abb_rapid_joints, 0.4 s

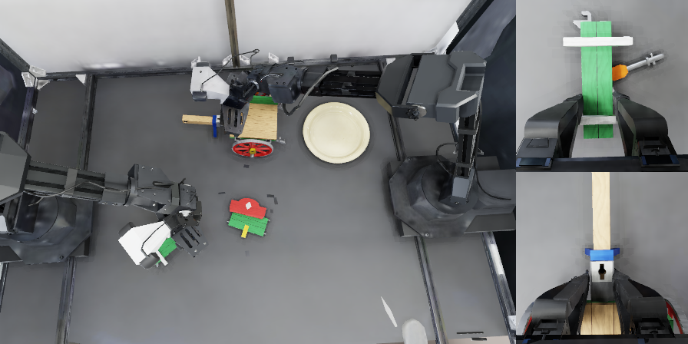R joints -27 29 -2 15 38 -31, 222 39 68, 5 45 -89, 99 -11 0, 22. L joints -5 15 24 -13 68 145, -64 156 47, -19 30 -94, 79 61 3, 29. Camera -162 -30 810, 31 -1 -95, -6 -100 -1
T_ROB_R: MoveAbsJ [-27.0,29.2,-1.5,14.6,38.3,-30.6], vmax, fine, tool0;
T_ROB_R: g_MoveTo 21.7;
T_ROB_L: MoveAbsJ [-4.7,15.4,23.7,-13.2,68.3,144.9], vmax, fine, tool0;
T_ROB_L: g_MoveTo 29.1;

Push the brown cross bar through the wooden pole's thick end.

T_ROB_R: g_MoveTo 0.0;
T_ROB_L: MoveAbsJ [-1.4,17.8,20.6,-20.0,65.2,131.7], vmax, fine, tool0;
T_ROB_L: g_MoveTo 0.0;
